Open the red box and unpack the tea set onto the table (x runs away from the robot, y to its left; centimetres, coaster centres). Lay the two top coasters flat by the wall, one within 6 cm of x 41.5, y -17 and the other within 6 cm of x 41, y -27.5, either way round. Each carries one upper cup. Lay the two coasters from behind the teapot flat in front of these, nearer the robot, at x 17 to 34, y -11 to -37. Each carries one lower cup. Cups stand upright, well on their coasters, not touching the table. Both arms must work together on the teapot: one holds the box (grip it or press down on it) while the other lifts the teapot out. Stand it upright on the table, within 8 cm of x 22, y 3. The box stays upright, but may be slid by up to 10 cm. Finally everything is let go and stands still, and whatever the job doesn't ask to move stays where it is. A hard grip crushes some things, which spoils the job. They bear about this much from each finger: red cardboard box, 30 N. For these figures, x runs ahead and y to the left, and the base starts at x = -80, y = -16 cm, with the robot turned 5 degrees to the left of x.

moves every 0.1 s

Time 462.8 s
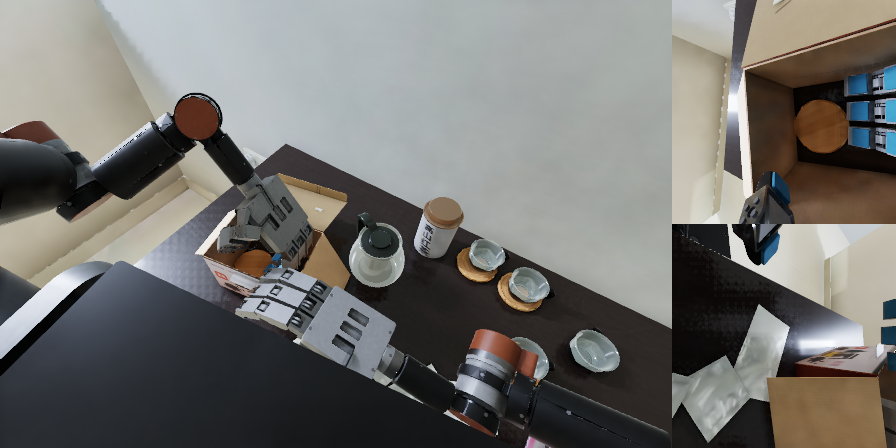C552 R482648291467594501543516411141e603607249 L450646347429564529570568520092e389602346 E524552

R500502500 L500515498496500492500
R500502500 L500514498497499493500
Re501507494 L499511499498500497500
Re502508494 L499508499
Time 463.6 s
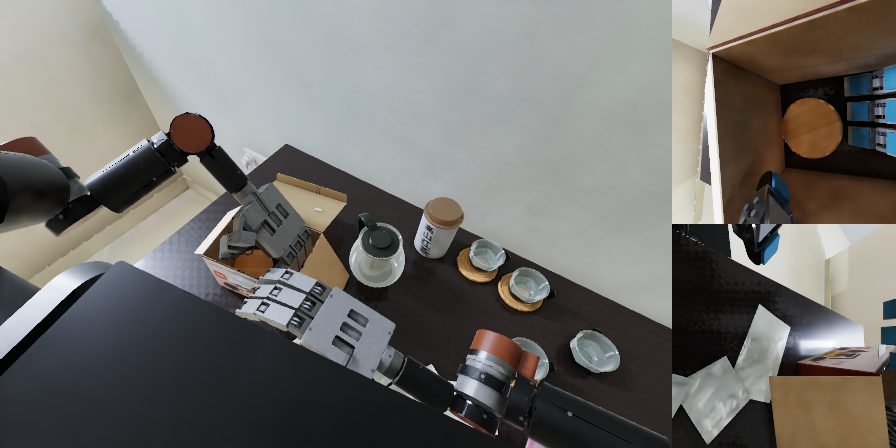C552 R482649291467594501543516411142e603609248 L450654346436572526576562516093e383607342 E524552

L498501501
L498501501
Re501506495 L498501501
Re501507494 L498500501
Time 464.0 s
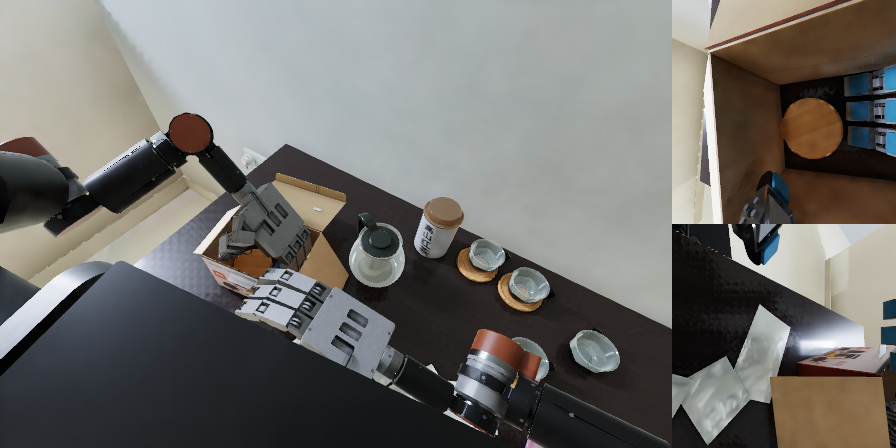C552 R482649291467594501543516411142e603610246 L450654347436572526577562516092e383606342 E524552

L498500500
L498500500
hold
hold
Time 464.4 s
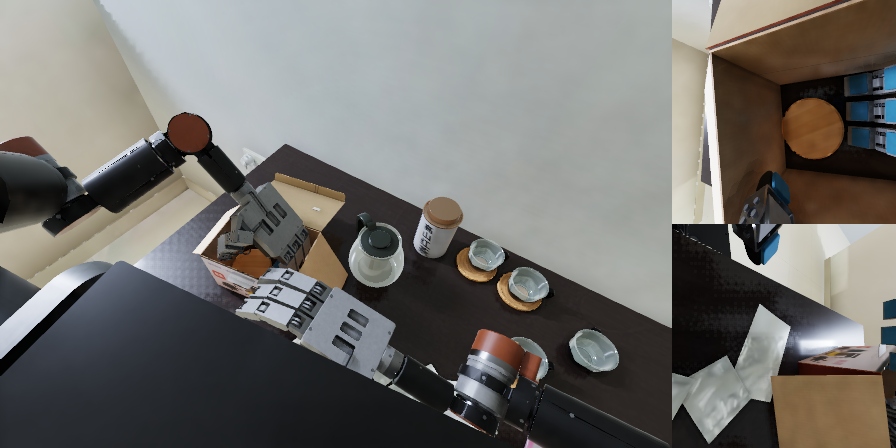C552 R482649291467594501543516411142e604611246 L449654347436572526576562516092e382606342 E524552

hold
hold
hold
hold
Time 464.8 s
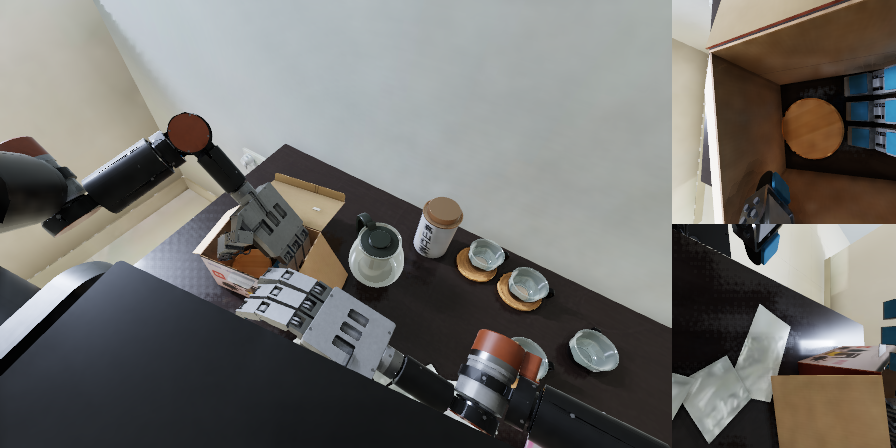C552 R482649291467594501543516411142e604611246 L449654347436572526576562516092e382606342 E524552

L499500501
L497500502
L497500501
L497500501
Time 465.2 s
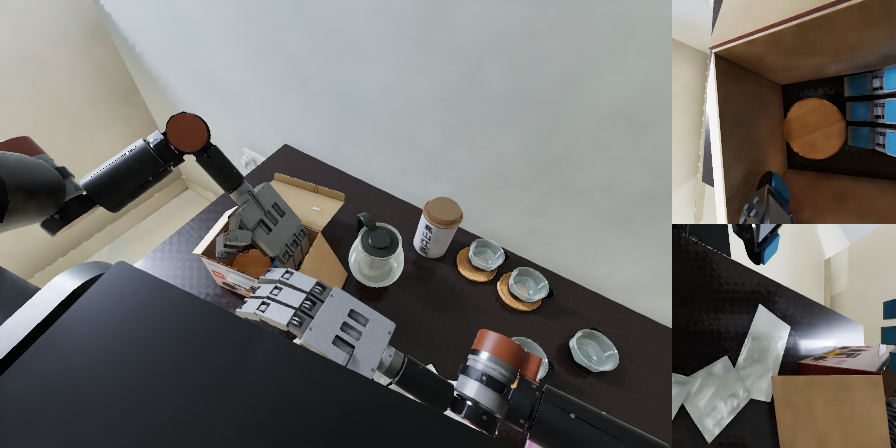C552 R482649291467594501543516411142e604611246 L448654347436572526576562516092e381606342 E524552

L497500501
L498500501
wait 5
L499499501
L499498501501500501500
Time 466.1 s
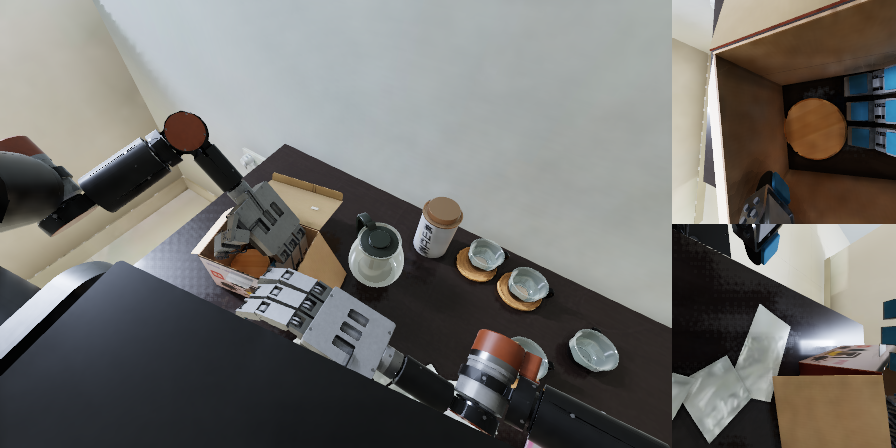C552 R482649291467594501543516411142e604611246 L447654348435572526576563517092e381606342 E524552

L500498500
L500497500501500502500
L500496500
L501495500501500502500
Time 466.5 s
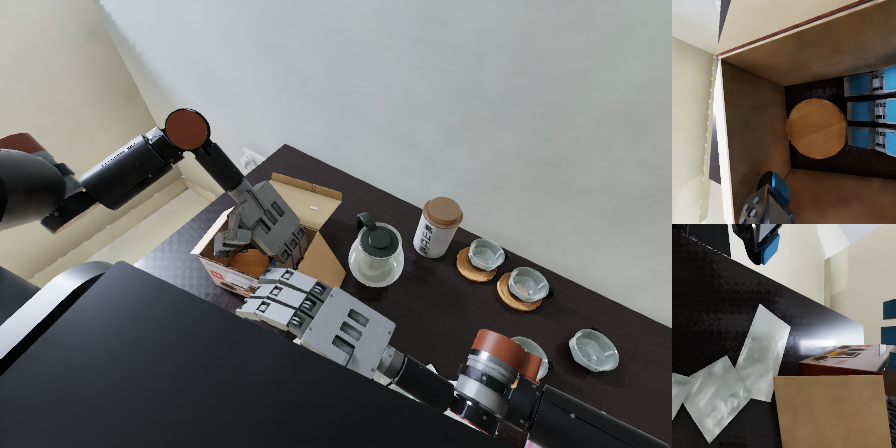C552 R482649291467594501543516411142e604611246 L447653348434570527575564518093e382605343 E524552

L501494500501500503500
L502494501502501503500
L501494500502501503500
L501494500501500503500
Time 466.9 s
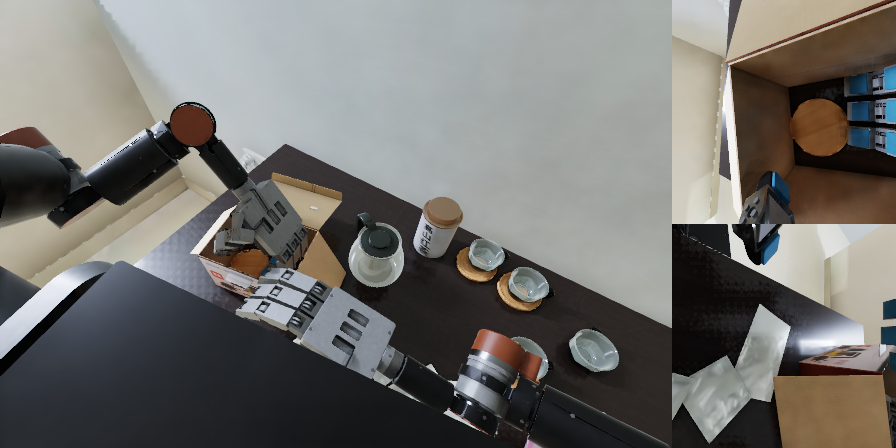C552 R482649291467594501543516411142e604611246 L448650347430565528571568519093e385603345 E524552

L502494500501500503500
L502494500502500503500
L501494500502500503500
L500497500
